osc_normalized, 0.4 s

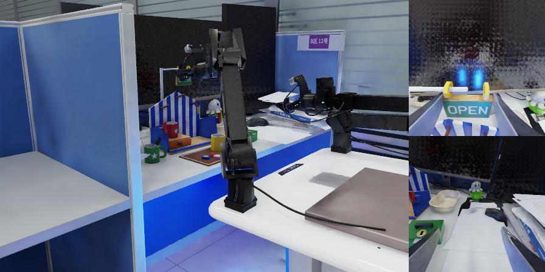R 246 -313 160, 99 -8 -10, -6 -98 16, 88. L 531 -36 272, 99 -10 -13, -10 -99 0, 71. Camera -442 910 365, 65 -71 -25, -74 -68 0

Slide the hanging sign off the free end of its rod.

[0.000, 0.000, 0.000, 0.000, 0.000, 0.000, -1.00, -0.014, -0.147, 0.001, 0.000, 0.000, 0.000, -0.34]
